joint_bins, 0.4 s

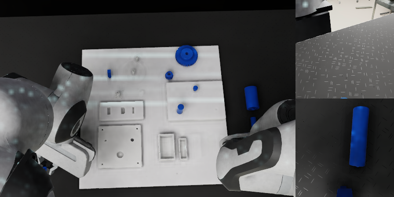R joints -10 16 0 -163 -1 180 32, 336 -308 28, 0 0 -100, 6 -100 0, 30. L joints -25 24 11 -140 11 120 -125, 314 216 45, -60 38 -70, 54 84 1, 12. Camera 147 -23 1006, 32 -2 -95, -6 -100 0

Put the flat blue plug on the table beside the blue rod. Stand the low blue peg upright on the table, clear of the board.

128 128 128 128 128 128 128 97 129 138 127 131 127 135 128 17
